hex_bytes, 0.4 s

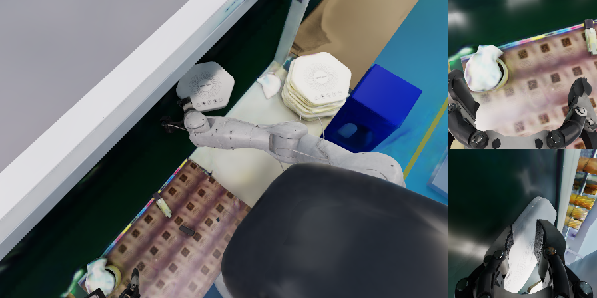R -171 954 512, -36 57 74, -25 -82 51, 27. L -319 811 -155, -46 59 66, 82 -2 58, 120. Camera 967, 0 95 30, 100 0 0

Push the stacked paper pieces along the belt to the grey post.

6EE84886A800800800C51800800800800800800000
